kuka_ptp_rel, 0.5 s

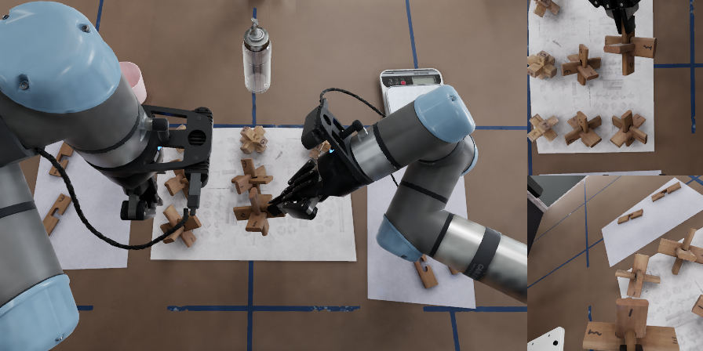R joints 35 -61 84 -19 138 34, 363 -51 158, -25 72 -65, 83 -19 -53, 10. L joints -32 -133 -122 -58 -109 24, 362 126 273, 2 1 -100, -100 2 -2, 45. Camera 182 -25 809, 34 -1 -94, 0 -100 1

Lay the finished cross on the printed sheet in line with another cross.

R: PTP_REL {A1 -1.43, A2 2.57, A3 -7.18, A4 1.80, A5 -0.68, A6 0.48}
R: GRIP(0.0)
L: PTP_REL {A1 -4.62, A2 16.54, A3 5.59, A4 -20.63, A5 -4.28, A6 50.89}
L: GRIP(45.6)
